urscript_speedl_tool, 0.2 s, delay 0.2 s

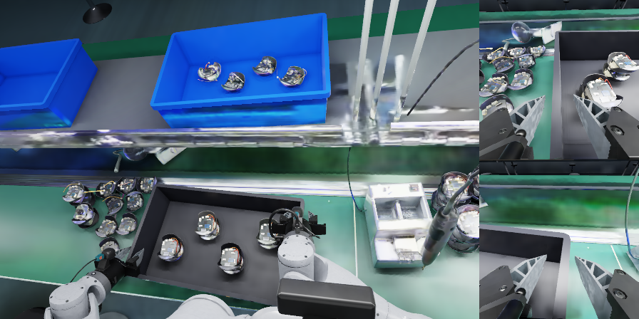R -23 895 358, 8 64 76, 99 1 -11, 46. L -530 895 277, 16 67 73, 98 0 -21, 46. Camera 987, -19 83 53, 98 22 0

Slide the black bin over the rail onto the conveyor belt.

speedl(in_tool([0.001, -0.002, 0.000, 0.00, -0.01, -0.01]), a=5) # right
rq_move(254) # right
speedl(in_tool([0.000, 0.000, 0.000, 0.00, 0.00, 0.00]), a=5) # left
rq_move(253) # left
